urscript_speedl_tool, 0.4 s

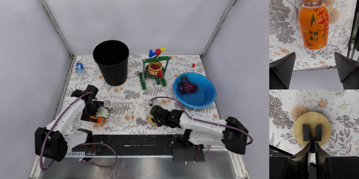R 138 906 306, -25 86 45, 88 1 47, 10. L -284 860 336, 5 100 -1, -19 0 -98, 80. Camera 961, -1 86 51, 100 1 0

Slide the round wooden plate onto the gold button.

speedl(in_tool([0.107, 0.023, 0.058, 0.03, -0.03, -0.09]), a=5) # right
rq_move(255) # right
speedl(in_tool([0.000, 0.000, 0.000, 0.00, 0.00, 0.00]), a=5) # left
rq_move(21) # left
